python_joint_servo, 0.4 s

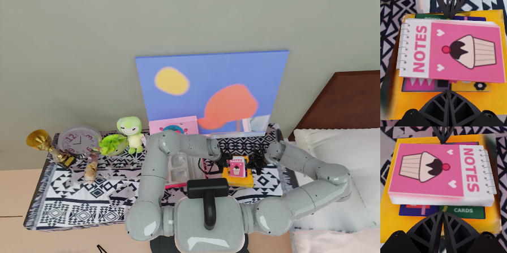R joints 7 -18 -48 -93 38 0 43, 348 -292 85, 5 47 -88, 99 -11 0, 0. L joints 173 99 -129 -76 -93 11 -17, 362 -164 81, -4 -47 -88, -100 9 0, 0. Camera -132 46 1303, 54 0 -84, -4 -100 -2
right.servo_j([0.127, -0.317, -0.839, -1.620, 0.661, -0.001, 0.744])
right.gripper.move(0.000)
left.servo_j([3.015, 1.720, -2.248, -1.331, -1.629, 0.194, -0.301])
left.gripper.move(0.000)

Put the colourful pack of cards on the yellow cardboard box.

right.servo_j([0.162, -0.274, -0.838, -1.620, 0.643, -0.023, 0.800])
left.servo_j([2.935, 1.728, -2.191, -1.393, -1.696, 0.119, -0.306])
